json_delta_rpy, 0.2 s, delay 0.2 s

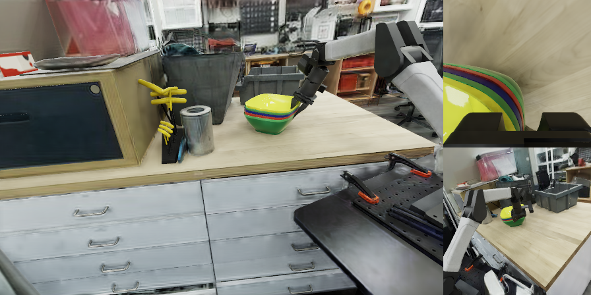R 535 24 71, 33 24 -91, -78 -48 -40, 11. Camera -105 582 387, 82 -32 -47, -40 -91 -8

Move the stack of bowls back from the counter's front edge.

{"arm": {"position": {"x": 1.4, "y": -0.2, "z": -1.6}, "rotation": {"roll": 0.0, "pitch": -0.4, "yaw": 0.1}, "grip": 0.64}}
